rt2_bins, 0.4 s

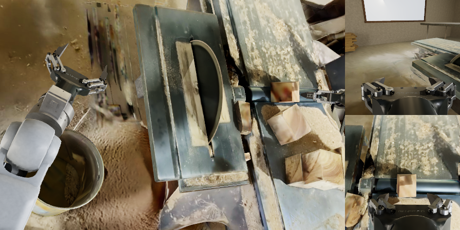R 682 -486 127, 42 17 -89, 36 -93 -1, 89. L 537 205 103, 95 -17 -27, -17 -98 0, 102. Camera 80 244 860, 42 -32 -85, 16 -89 42

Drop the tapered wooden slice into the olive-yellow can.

0 135 131 122 126 133 128 35 128 128 128 128 128 128 0
